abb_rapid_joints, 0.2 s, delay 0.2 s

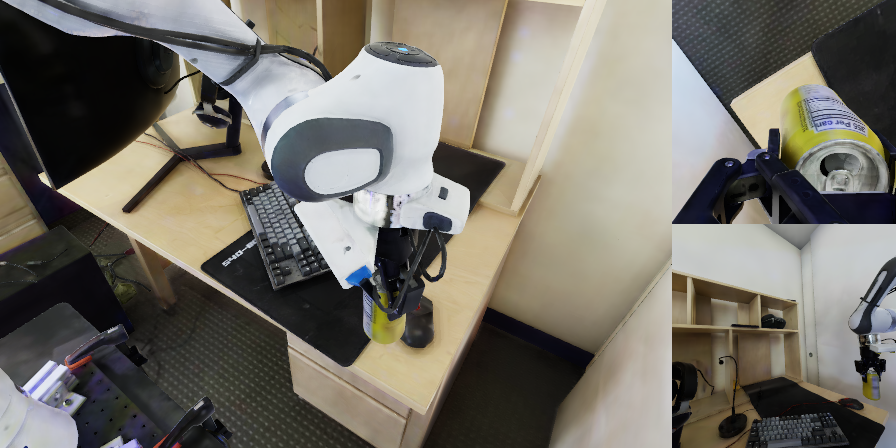R joints -34 6 -2 -132 0 140 -7, 429 -308 174, 2 -1 -100, 51 86 0, 65. Camera 88 -469 629, 62 45 -64, 58 -81 0
MoveAbsJ [-33.9,6.1,-1.7,-132.3,0.4,140.4,-6.9], vmax, fine, tool0;
g_MoveTo 64.9;

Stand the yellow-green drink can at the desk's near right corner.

MoveAbsJ [-36.2,18.7,-2.9,-125.8,1.7,144.9,-9.8], vmax, fine, tool0;
g_MoveTo 64.5;
